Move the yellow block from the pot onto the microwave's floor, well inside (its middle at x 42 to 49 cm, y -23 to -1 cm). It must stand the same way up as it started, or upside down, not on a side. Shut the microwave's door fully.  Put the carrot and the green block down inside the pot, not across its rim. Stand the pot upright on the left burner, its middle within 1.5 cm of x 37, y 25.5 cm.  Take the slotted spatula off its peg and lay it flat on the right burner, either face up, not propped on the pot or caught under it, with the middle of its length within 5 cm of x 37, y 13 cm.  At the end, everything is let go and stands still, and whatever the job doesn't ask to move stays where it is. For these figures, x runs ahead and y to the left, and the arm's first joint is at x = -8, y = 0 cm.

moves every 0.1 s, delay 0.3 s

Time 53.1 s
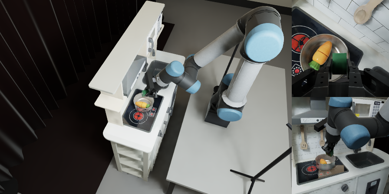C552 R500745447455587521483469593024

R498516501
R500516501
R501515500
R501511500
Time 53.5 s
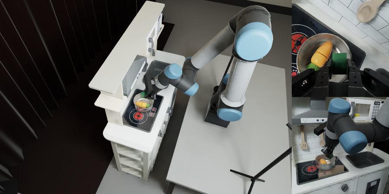C552 R498751447455587521483469593024

R501510500
R501509500
R501508500
R501505500
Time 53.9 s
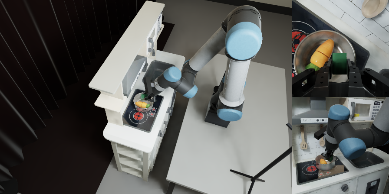C552 R498755447455587521482469593024

R501503500
R501503500499500500514
R501503500499500500511
R501502500500500500511
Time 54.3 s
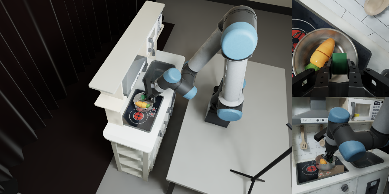C552 R498757447455587521482469593024

hold
hold
hold
R501496500
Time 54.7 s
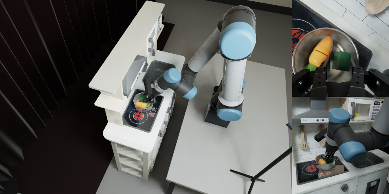C552 R498757447454587520483469593036

R502492500
R503487500
R503485499
R504484499500500500504
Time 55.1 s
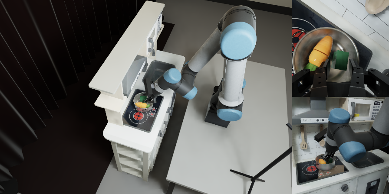C552 R499757447455587520482469593035

R504485499
R502490500
R501494500
R500498500
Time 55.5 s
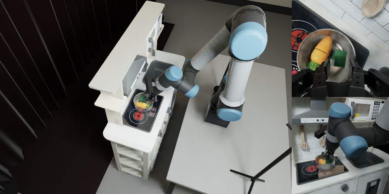C552 R500752447455587520482469593039

R500498500
hold
hold
R500499496499499500487
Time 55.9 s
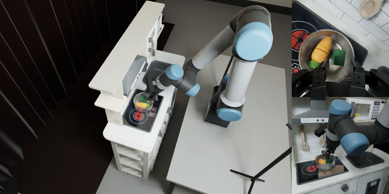C552 R501751447455587520482469593039

R500499491498498499487
R500500486497497499488
R500500485497496498500
R500500484497496499500
R500499484497496498500
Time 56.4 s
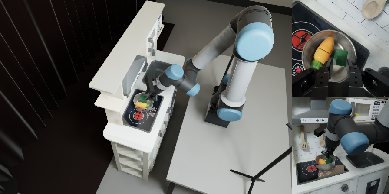C552 R501751445455588518481471594026

R500499484497496499500
R500499484497496498500
R500499484497496499500
R500499484497496499500
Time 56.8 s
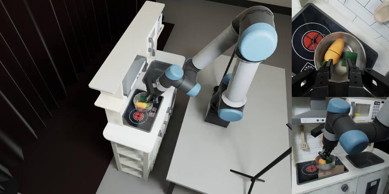C552 R501751439457589512475476594026

R500499484497495499500
R500500484497495499500
R500503486498496499500
R500506489498497499500
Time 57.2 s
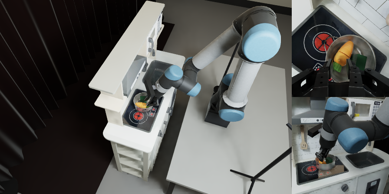C552 R501751433458591506470480593026

R499506493
R499507497
R499509499
R500510499
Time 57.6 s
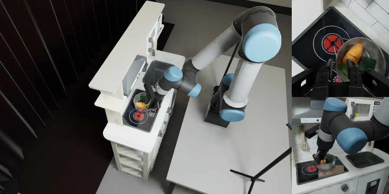C552 R502753429459591502466483592026

R500510499
R500509499
R500508500
R500506500
